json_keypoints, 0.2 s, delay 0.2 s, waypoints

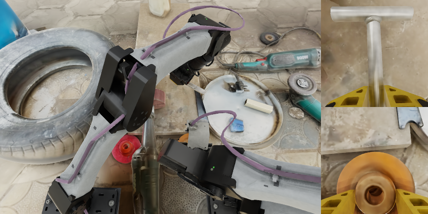R 155 -87 82, 55 0 -84, -1 -100 0, 42. L 401 -44 120, 30 31 -90, 83 -56 8, 16. Camera 2 -1 625, 48 2 -88, 2 -100 -1
{"right": {"points": [89.4, -86.0, 182.5, 155.2, -55.4, 82.0, 154.6, -117.7, 82.0]}, "left": {"points": [365.4, -81.5, 228.6, 416.0, -54.2, 121.8, 386.5, -34.3, 118.8]}}

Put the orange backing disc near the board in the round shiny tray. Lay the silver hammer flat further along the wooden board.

{"right": {"points": [120.5, -164.1, 201.9, 186.3, -138.5, 101.5, 185.8, -190.0, 101.3]}, "left": {"points": [429.6, -59.5, 211.3, 486.6, -52.0, 105.5, 476.4, -33.5, 103.4]}}
